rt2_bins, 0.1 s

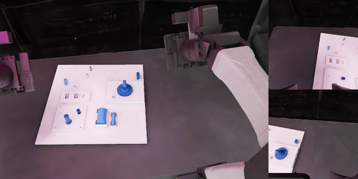R 338 -245 219, 75 1 -67, 2 -100 1, 73. L 336 244 219, 74 0 -67, -1 -100 -1, 74. Camera -124 0 706, 62 -13 -77, -20 -98 1

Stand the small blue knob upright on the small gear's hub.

0 128 128 128 128 128 128 0 128 128 128 128 128 128 1
